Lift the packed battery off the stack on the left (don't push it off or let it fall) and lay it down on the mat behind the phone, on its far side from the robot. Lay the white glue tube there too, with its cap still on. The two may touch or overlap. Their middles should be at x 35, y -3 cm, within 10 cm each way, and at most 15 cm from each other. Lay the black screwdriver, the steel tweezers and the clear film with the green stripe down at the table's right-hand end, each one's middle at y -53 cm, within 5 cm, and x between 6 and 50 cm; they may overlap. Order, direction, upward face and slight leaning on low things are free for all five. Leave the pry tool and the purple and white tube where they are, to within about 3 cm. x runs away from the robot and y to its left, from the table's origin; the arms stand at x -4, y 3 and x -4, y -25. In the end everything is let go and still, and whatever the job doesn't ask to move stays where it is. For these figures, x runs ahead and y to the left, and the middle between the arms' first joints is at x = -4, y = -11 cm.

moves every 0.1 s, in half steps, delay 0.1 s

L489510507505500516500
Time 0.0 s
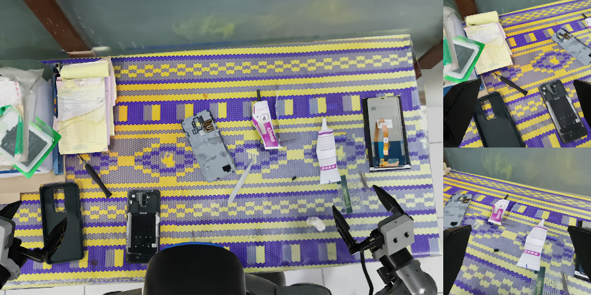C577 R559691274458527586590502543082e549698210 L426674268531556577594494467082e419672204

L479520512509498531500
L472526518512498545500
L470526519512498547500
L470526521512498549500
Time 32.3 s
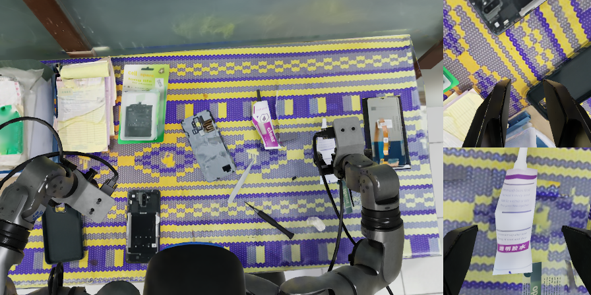C577 R559723300496591542599499513071e566684246 L434707276512599492445500417028e416654237

R495502508498502502500
R499500506
R497502506498502502500e508484505
R499500506e510480503
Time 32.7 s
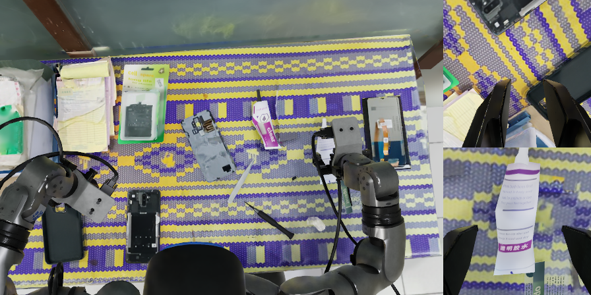C577 R559725300496592539599499512071e567683247 L434707276512599492445500417028e416654237

R497496508
R495492512
R499490510
R499488510
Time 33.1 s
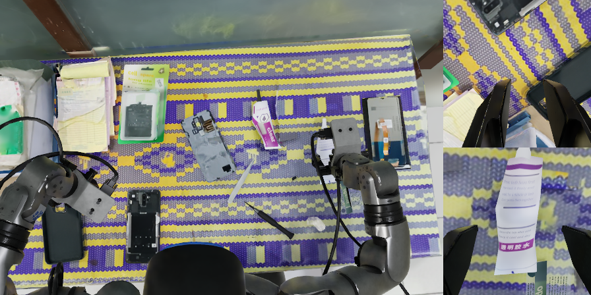C577 R558726299496593537599500511071e568681246 L434707276512599492445500417028e416654237

R501488510
R501490510
R501492508
R502494504
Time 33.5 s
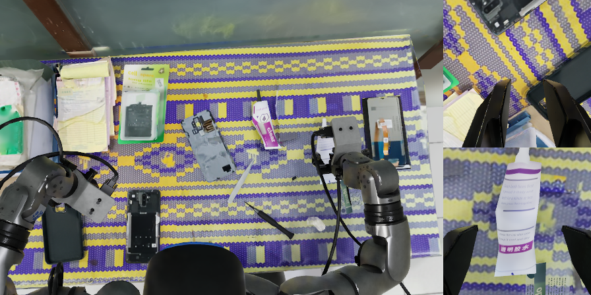C577 R558725300496592539599500511071e568681247 L434707276512599492445500417028e416654237

hold
hold
hold
hold
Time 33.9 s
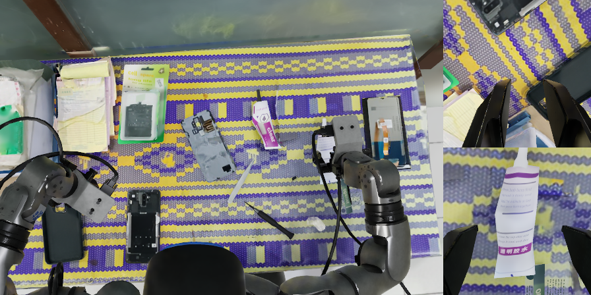C577 R559725301496592539599500511071e568681247 L434707276512599492445500417028e416654237

R497512506
R497522512498500498500
R499524512
R500530504
R500532500e502498498
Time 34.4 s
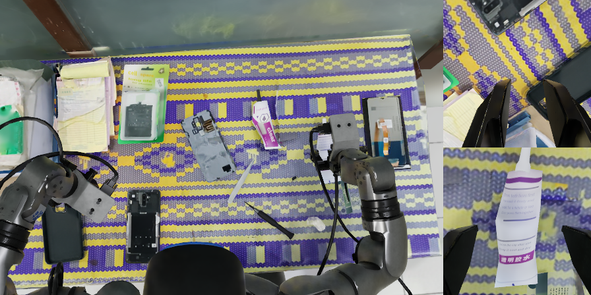C577 R558727302496592539599499511071e567681248 L434707276512599492445500417028e416654237

R500532500e502498496
R500526496
R496520498
R498514498498500500494
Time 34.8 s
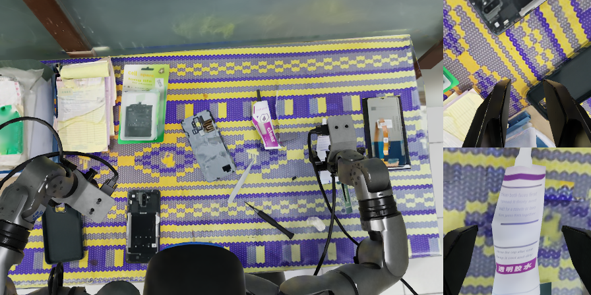C577 R558731303497592539599499511071e567681248 L434707276512599492445500417028e416654237

R500510498498500500494
R500506498500500500487
R500504500500500500487
R500504498500500500487
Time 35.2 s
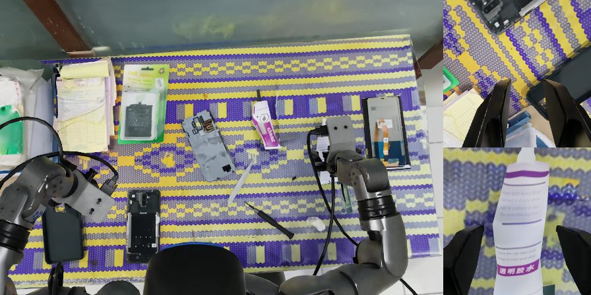C577 R558732303496592539599500511061e567681248 L434707276512599492445500417028e416654237

R500504498500498500487
R500502500500498500487
R500502500500500498487
R502502498500500498487
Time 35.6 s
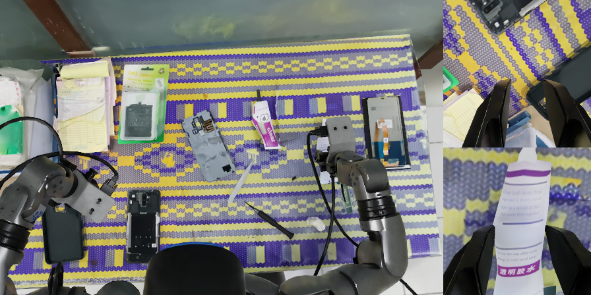C577 R558733302496592539599500511039e567682248 L434707276512599492445500417028e416654237

R500500500500500500487
R500498500500500500487
R502500500500500500487
R502500500500500500494
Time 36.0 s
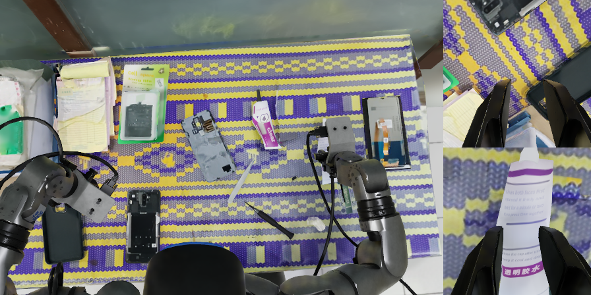C577 R558733302496592539599500511028e567682248 L434707276512599492445500417028e416654237

R502500500500500500494
R502490500500500500494
R500480500500500500504
R498448500
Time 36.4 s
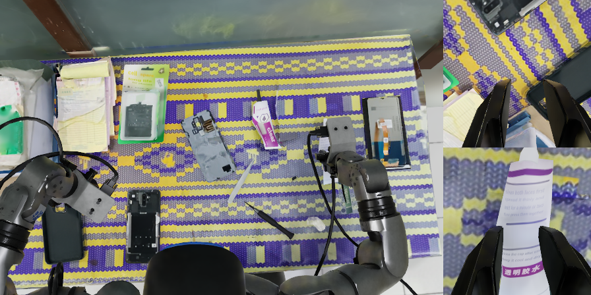C577 R558732302497592538599499511028e567681248 L434707276512599492445500417028e416654237

R494420503
R494438501
R492472499
R496494500
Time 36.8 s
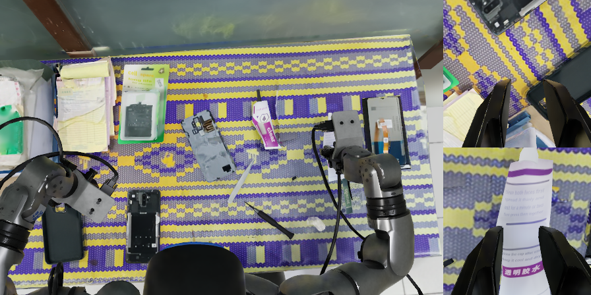C577 R558722302497592539599499511028e568678249 L434707276512599492445500417028e416654237

R498496502
R498496502
R498496502
R498496502
R498496502
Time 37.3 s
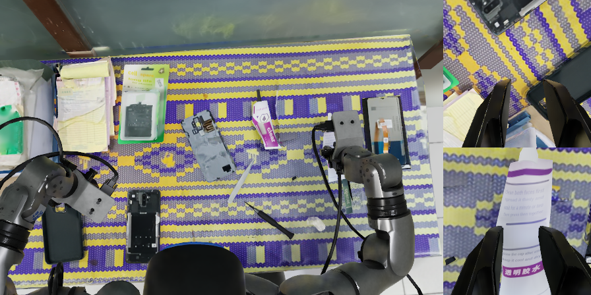C577 R558722302496592538599499511028e568678249 L434707276512599492445500417028e416654237

hold
hold
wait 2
R490500505
R479502510
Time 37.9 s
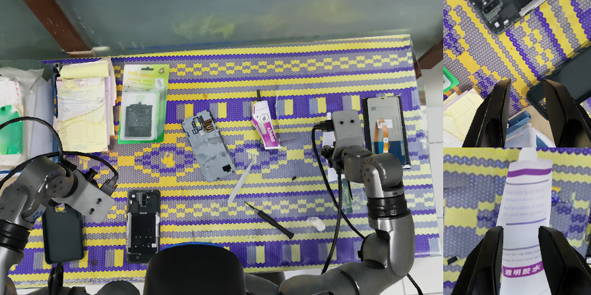C577 R558721303496592539599499511028e568678249 L434707276512599492445500417028e416654237

R469504511
R469506509e493496515
R469506507e495492516
R469508509496498500500
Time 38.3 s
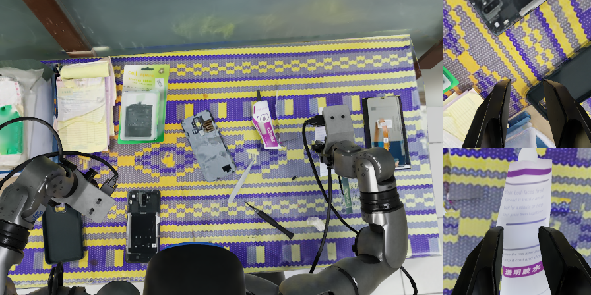C577 R553721305496592540599499512028e566679252 L434707276512599492445500417028e416654237

R465510509
R471508507
R473508506
R471506507
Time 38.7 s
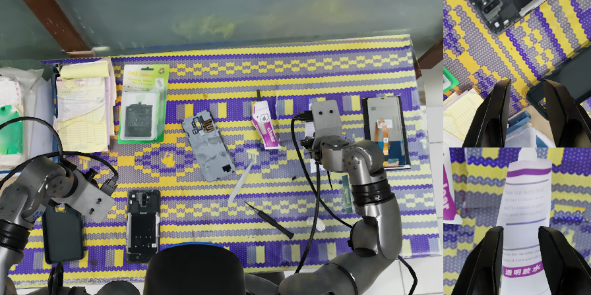C577 R548721308496592539599499513028e564679256 L434707276512599492445500417028e416654237

R467506509498498502500
R467506509
R467508509
R465506509
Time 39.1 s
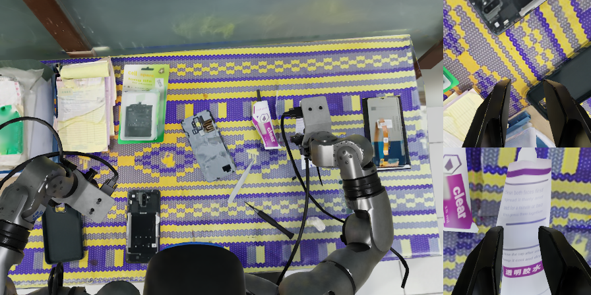C577 R543721310496592539599499513028e561680258 L434707276512599492445500417028e416654237

R465506509500498500500
R471506507
R471506507
R469504507
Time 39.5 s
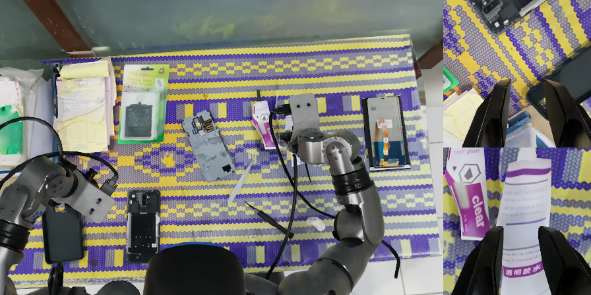C577 R538722311495592539599499514027e559681261 L434707276512599492445500417028e416654237

R463504507498498500500
R463504507
R463506507
R463506507498496500500
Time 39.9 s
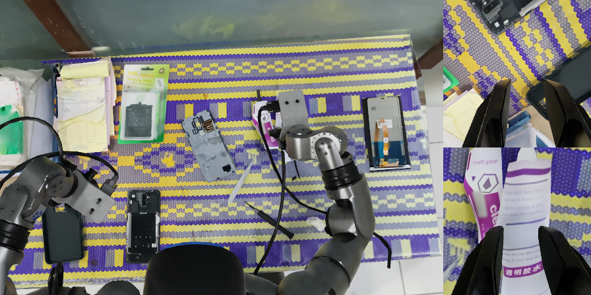C577 R532722313495592539599499514027e555682263 L434707276512599492445500417028e416654237

R463504507
R469504505
R469506505
R467504505e469514511
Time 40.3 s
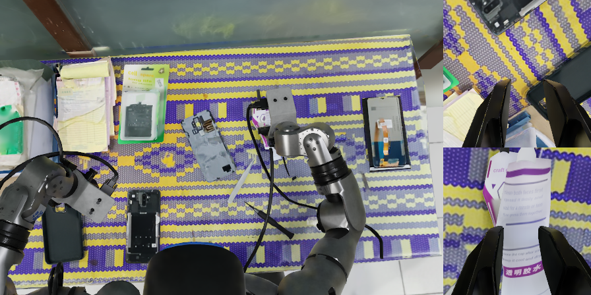C577 R527722314495592539599499515027e551683266 L434707276512599492445500417028e416654237

R463504505e465514511
R467502507
R471500509502498498500
R465502509
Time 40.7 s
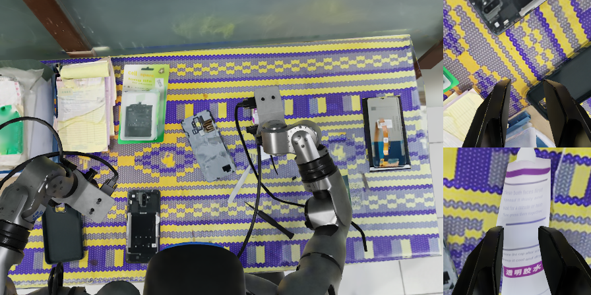C577 R521723315494592538599500516027e546685267 L434707276512599492445500417029e416654237

R463504507
R468504503
R470502503500496496500
R468502503e465506507
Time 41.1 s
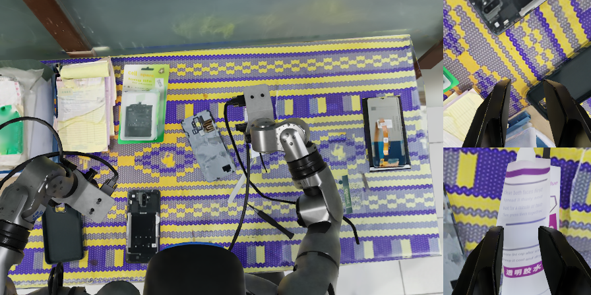C577 R516723316493592539599501516027e542685269 L434707276512599492445500417029e416654237

R462504503e461508507
R464502503
R469500505
R464500503502496498500
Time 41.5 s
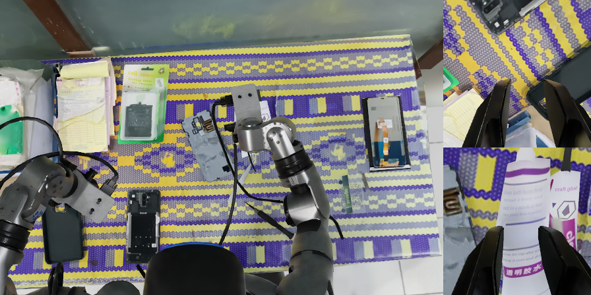C577 R510724316493592538598500517027e537686270 L434707276512599492445500417029e416654237

R464502503
R466502501
R466502499
R462502497
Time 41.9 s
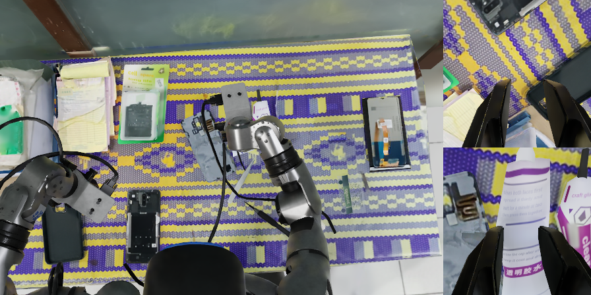C577 R506724317494592539598499517027e534685271 L434707276512599492445500417029e416654237

R460502496
R460502496500494498500
R462502497502494498500
R460504496
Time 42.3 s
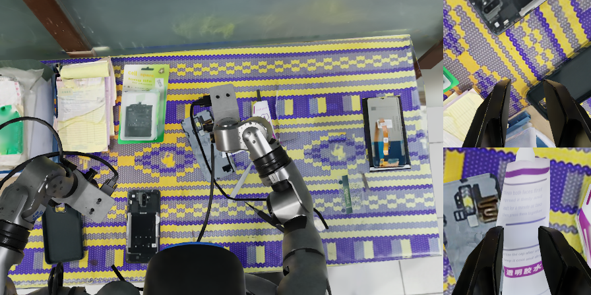C577 R500724316493592538598500518027e530685271 L434707276512599492445500417029e416654237

R458502496
R464500497
R464502495
R463502493502494496500
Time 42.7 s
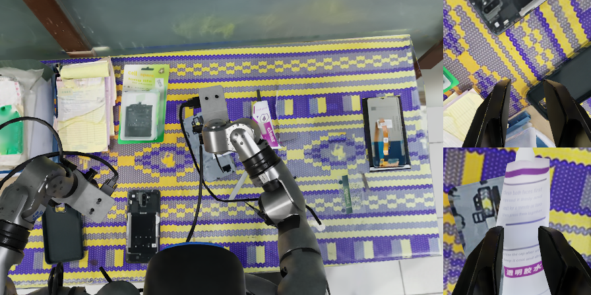C577 R494725316493592538598500519027e526685271 L434707276512599492445500417029e416654237

R461502490502494496500
R461502490502494498500
R461502490502494498500
R461500490502494496500
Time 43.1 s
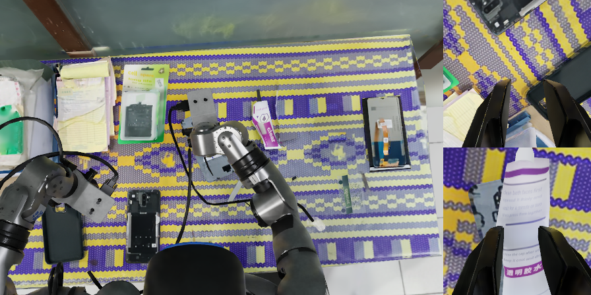C577 R488726314492592537598500520027e522684271 L434707276512599492445500417029e416654237

R461502490502496496500
R467502491504496498500
R469502491504496498500
R465500489504494498500
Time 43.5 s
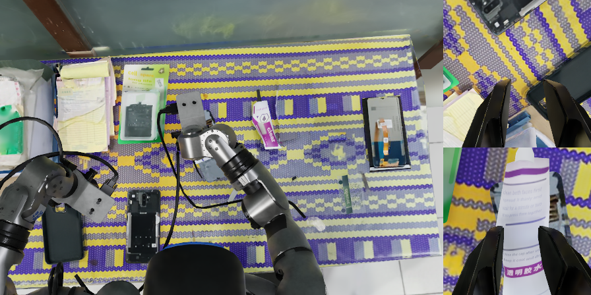C577 R483726313492592537598500520027e518684271 L434707276512599492445500417029e416654237

R463502485502494496500
R465500485504494496500
R469500487504494496500
R471500489504494498500
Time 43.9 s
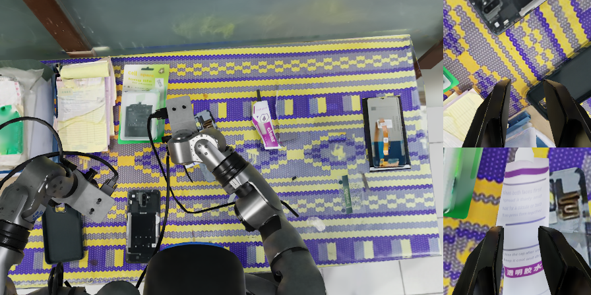C577 R478727311491592537598501521027e515683270 L434707276512599492445500416029e416654237

R475500490504496498500
R475500490504494498500
R475498492504494496500
R479500492504494496500
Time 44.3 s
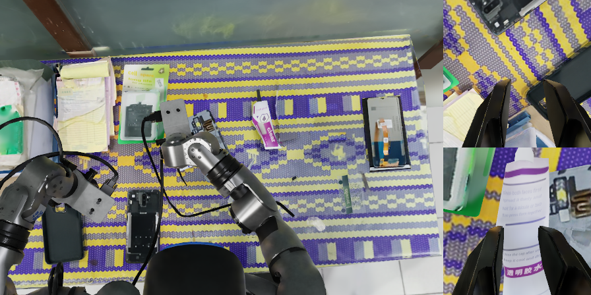C577 R475727309492592537598500521027e513683269 L434707276512599492445500416029e416654237

R479498492504494498500
R479498492504494498500
R482498494504496498500
R484502495504494498500
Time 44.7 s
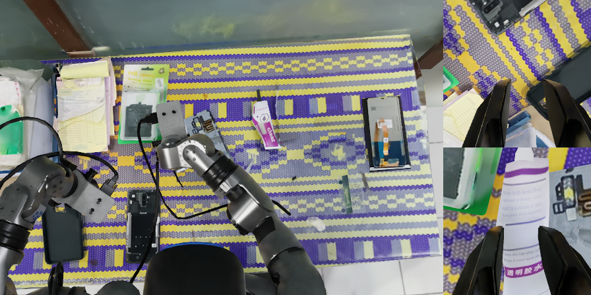C577 R473728308492592537598500521027e512683269 L434707276512599492445500416029e416654237

R488504497504494498500
R490506497504494498500
R490508497504496496500
R490508497504496498500
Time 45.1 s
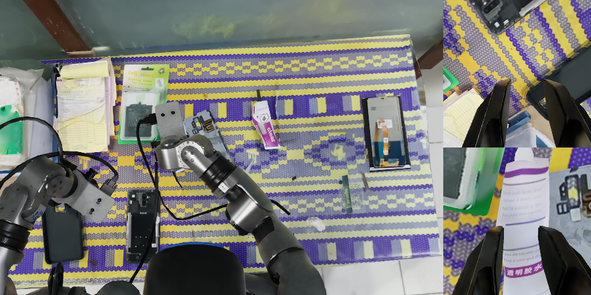C577 R473728309492592538598500521027e511683269 L434707276512599492445500416029e416654237

R492510495502494496500
R490508495502494498500
R492508497504494496500
R490506497504494498500
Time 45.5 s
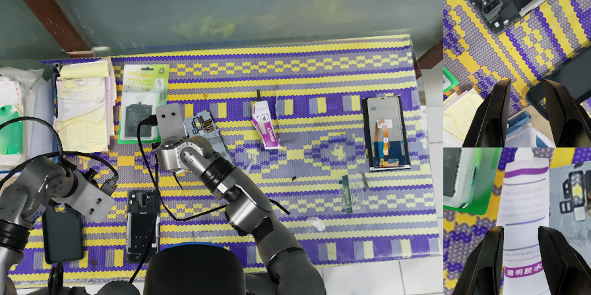C577 R473730308492593537598500521027e511683269 L434707276512599492445500416029e416654237

R490508497504494498500
R490506495504496498500
R492504495504496498525
R492502495502494498525
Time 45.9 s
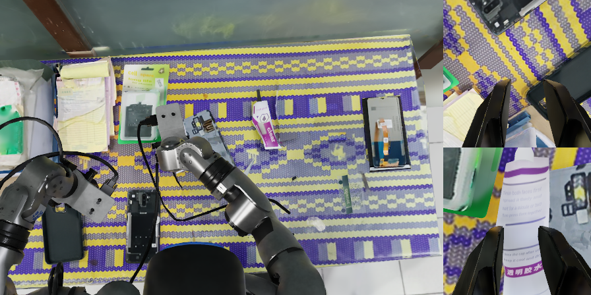C577 R473731309492592538598500521032e511683268 L434707276512599492445500416029e416654237

R490500495502494498515
R488498495504494498500
R490498497504494496500
R490498497504494498500
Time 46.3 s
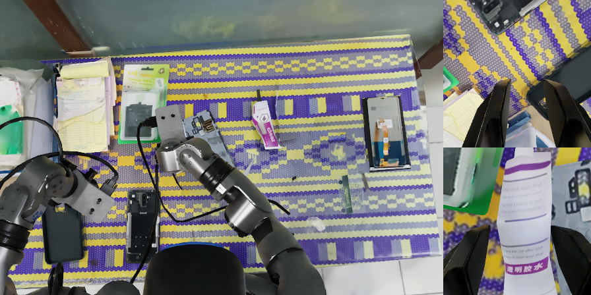C577 R472732308492592538598500522051e511683268 L434707276512599492445500416029e416654237

R496500500
hold
hold
hold
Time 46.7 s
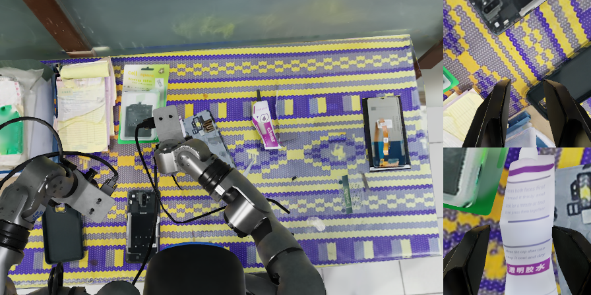C577 R472732308492592539597499524051e511683268 L434707276512599492445500416029e416654237

hold
R502470498
R506440497
R510446495498486504500
R522472498498472504500
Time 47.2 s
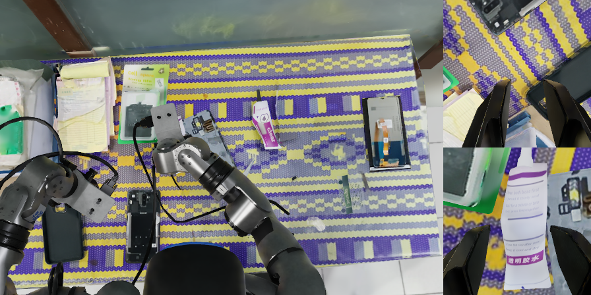C577 R472726308492591540597498525051e512683269 L434707276512599492445500416029e416654237

R520492498498472502500
R516498495496468502500
R516500497496462502500
R526500500498456502496
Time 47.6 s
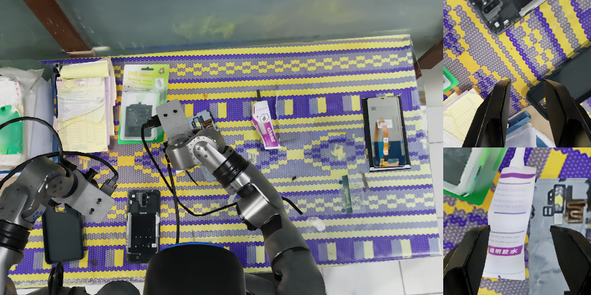C577 R477724309485592537591498541051e517683271 L434707276512599492445500416029e416654237

R524498498500452500500
R527498494500452500500
R525498492498452500500
R527500492498454500500
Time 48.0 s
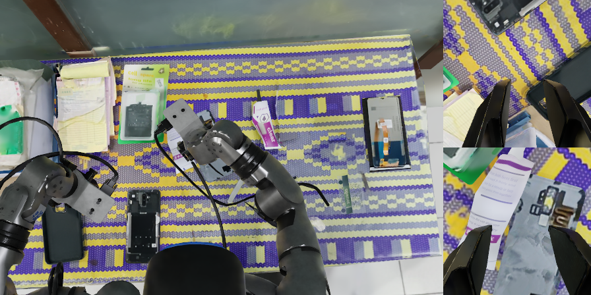C577 R482724309476592532579499562048e524680274 L434707276512599492445500416029e416654237

R527500490500454500500
R525500488500456500495
R523498486500456502495
R521496486500454502500
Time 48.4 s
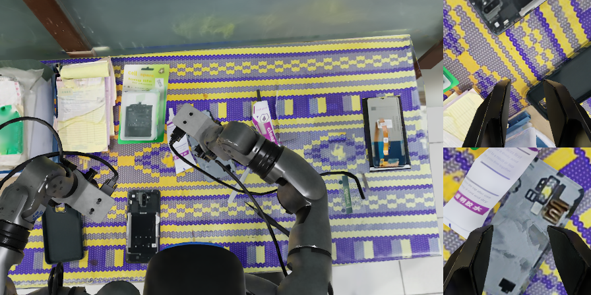C577 R488724307468592522556500583045e533675276 L434707276512599492445500416029e416654237

R523496486500454502500
R520496484500454502500
R522498484500456502500
R520496484502456502495
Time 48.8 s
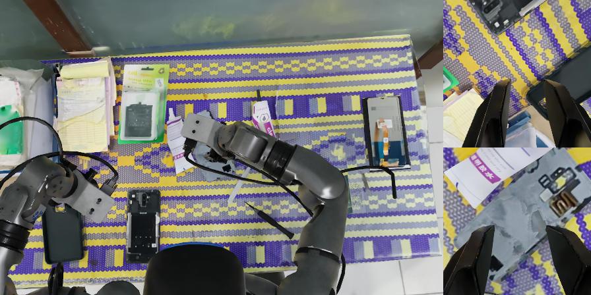C577 R493724304463592511530501595043e540670276 L434707276512599492445500416029e416654237

R520494484502456502495
R518494481502456504500
R520494484502458504500
R518492483504458502500
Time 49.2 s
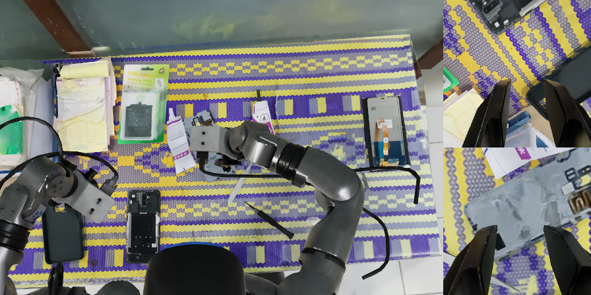C577 R497725300461592499503502600039e545667275 L434707276512599492445500416029e416654237

R516492483504456502500
R516492483502456502495
R518494483502456504495
R518494483504458504500
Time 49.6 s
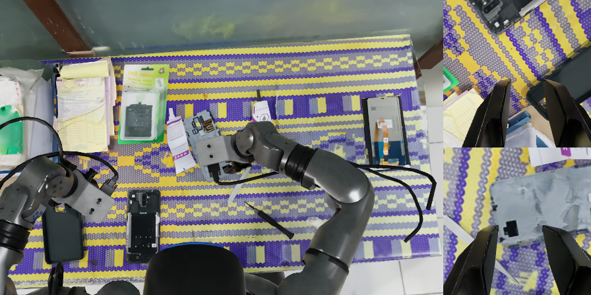C577 R500725295463592488475503597036e548665274 L434707276512599492445500416029e416654237

R517494485504460502500
R513496493502474502500
R511496493502476502500e508510495
R510496495502478502500e511510493
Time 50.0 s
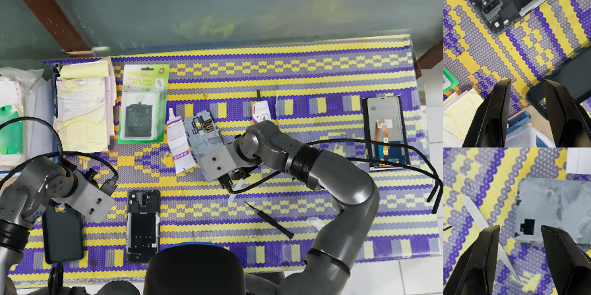C577 R503725291466592479453503588035e550664273 L434707276512599492445500416029e416654237

R510492497504478504500
R508490499504478504495
R508494497504480504495
R508496497502480502500
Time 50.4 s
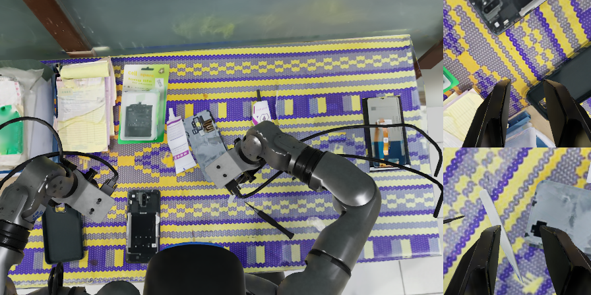C577 R504724288469591474439502579032e551666273 L434707276512599492445500416029e416654237

R508496497502484502500
R508496499502486502500
R506496499502488502500
R508498499502488502500
